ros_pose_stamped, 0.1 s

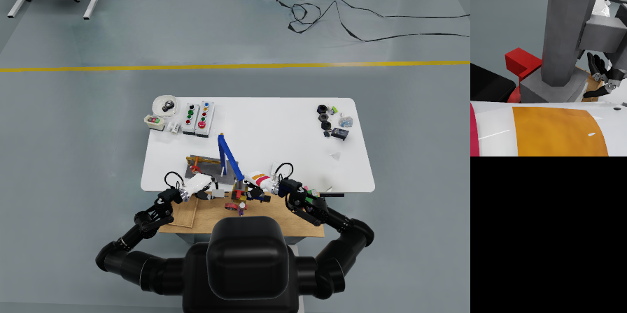R 325 -4 221, -38 82 -43, 88 46 10, 20, tips -70 114 181, -80 164 200, -69 120 144, -87 119 134, -108 124 126. L 330 103 169, -29 -74 -61, 95 -27 -14, 36, tips -1 138 172, 4 198 183, 17 144 132, 32 153 122, 53 161 116. Camera -15 8 1237, 44 1 -90, 1 -100 -1
right_pose: {position: {x: 0.3251, y: -0.0039, z: 0.2208}, orientation: {x: -0.414, y: -0.736, z: -0.314, w: 0.433}}
right_gripper: {position: 0.0197}
right_thumb: {thumb_x: -0.0703, thumb_y: 0.1140, thumb_z: 0.1806}
right_index: {index_x: -0.0797, index_y: 0.1644, index_z: 0.1998}
right_middle: {middle_x: -0.0691, middle_y: 0.1198, middle_z: 0.1445}
right_ring: {ring_x: -0.0870, ring_y: 0.1193, ring_z: 0.1340}
right_little: {little_x: -0.1079, little_y: 0.1242, little_z: 0.1265}
left_pose: {position: {x: 0.3300, y: 0.1025, z: 0.1691}, orientation: {x: 0.696, y: 0.565, z: -0.387, w: 0.216}}
left_gripper: {position: 0.0359}
left_thumb: {thumb_x: -0.0008, thumb_y: 0.1383, thumb_z: 0.1716}
left_index: {index_x: 0.0040, index_y: 0.1975, index_z: 0.1833}
left_middle: {middle_x: 0.0166, middle_y: 0.1436, middle_z: 0.1317}
left_ring: {ring_x: 0.0323, ring_y: 0.1527, ring_z: 0.1223}
left_little: {little_x: 0.0532, little_y: 0.1613, little_z: 0.1161}

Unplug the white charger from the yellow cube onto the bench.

right_gripper: {position: 0.0032}
right_index: {index_x: -0.0797, index_y: 0.1640, index_z: 0.1998}
left_pose: {position: {x: 0.3219, y: 0.1058, z: 0.1595}, orientation: {x: 0.682, y: 0.581, z: -0.385, w: 0.223}}
left_gripper: {position: 0.0198}
left_thumb: {thumb_x: -0.0008, thumb_y: 0.1381, thumb_z: 0.1716}
